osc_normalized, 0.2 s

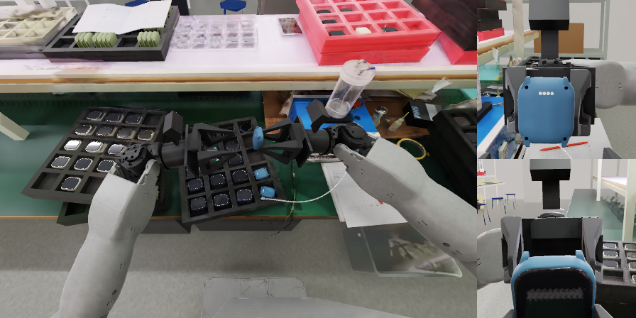R 426 13 258, -10 98 14, 99 10 0, 38. L 417 84 263, 10 -98 17, -99 -11 -1, 54. Base. Head 0 58. Camera 164 61 596, 54 1 -84, 0 -100 -1

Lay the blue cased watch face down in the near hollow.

[-0.001, 0.001, 0.011, 0.016, -0.003, -0.001, 0.29, 0.002, -0.005, 0.003, 0.000, 0.000, 0.000, -0.21, 0.000, 0.000, 0.000, 0.000, 0.000]
